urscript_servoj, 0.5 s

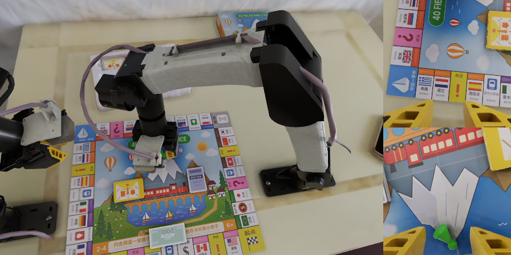R joints 65 127 97 -73 -18 -103, 108 6 34, -38 -6 -92, 21 97 -15, 38. L joints -28 51 38 -60 25 53, 121 209 111, 4 -49 -87, -100 -9 1, 25. Camera -78 6 558, 43 -16 -89, -16 -98 10
servoj([1.1334, 2.2084, 1.6885, -1.2823, -0.3168, -1.8026]) # right
rq_move(151) # right
servoj([-0.4950, 0.8919, 0.6622, -1.0495, 0.4286, 0.9263]) # left
rq_move(186) # left

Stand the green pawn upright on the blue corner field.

servoj([0.9480, 1.9485, 1.6521, -1.2918, -0.2879, -1.5773]) # right
rq_move(190) # left
